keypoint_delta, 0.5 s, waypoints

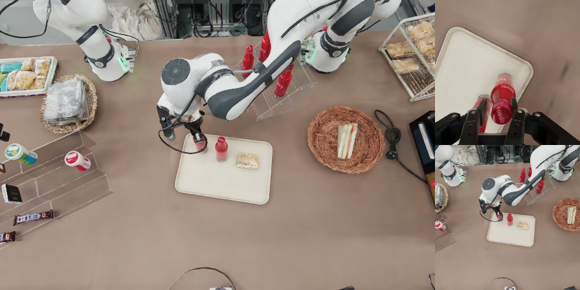R -102 774 355, 1 100 -1, -30 1 95, 37. Camera 950, -3 93 37, 100 4 0

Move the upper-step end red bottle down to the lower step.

R568373547505500477489500526
